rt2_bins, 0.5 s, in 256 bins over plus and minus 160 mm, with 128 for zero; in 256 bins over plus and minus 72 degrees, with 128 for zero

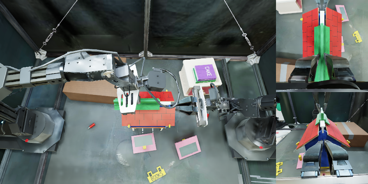R 67 -110 196, -4 100 0, 100 4 0, 0. L 61 27 256, 0 -31 -95, -100 -3 1, 7. Camera -154 8 792, 42 3 -91, 3 -100 -1

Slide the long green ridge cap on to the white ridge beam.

0 128 128 128 128 128 128 255 129 117 128 128 128 128 254
